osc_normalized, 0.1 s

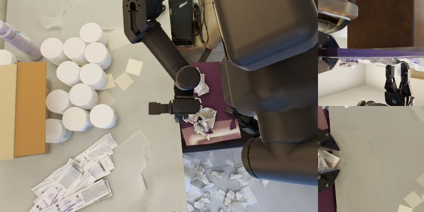R 153 56 18, -1 0 -100, -8 -100 0, 37. L -88 60 -11, 78 -62 0, 0 0 100, 10. Camera 249 165 880, -1 -17 -99, -100 7 0

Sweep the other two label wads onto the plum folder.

[-0.059, 0.004, -0.008, 0.006, 0.016, 0.000, 0.34, 0.000, 0.000, 0.000, 0.000, 0.000, 0.000, 1.00]
